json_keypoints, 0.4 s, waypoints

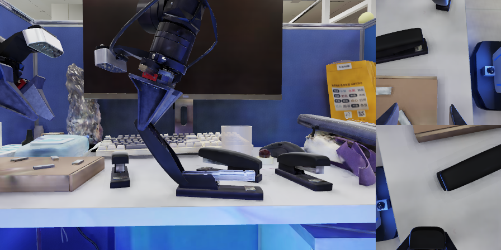R 346 60 106, 4 34 -94, 99 -14 0, 27. L 348 226 118, 1 -70 -71, -100 -4 2, 45. Camera -32 -5 117, 100 1 -4, 1 -100 0
{"right": {"points": [340.5, 19.2, 218.4, 322.4, 63.2, 105.7, 368.9, 56.7, 105.5]}, "left": {"points": [346.4, 309.8, 203.0, 315.4, 224.4, 118.1, 380.7, 226.9, 116.9]}}

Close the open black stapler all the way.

{"right": {"points": [332.2, -33.4, 214.9, 330.7, 37.8, 117.8, 350.5, 35.3, 117.7]}, "left": {"points": [346.5, 309.8, 202.9, 315.3, 224.5, 118.0, 380.8, 226.9, 116.8]}}
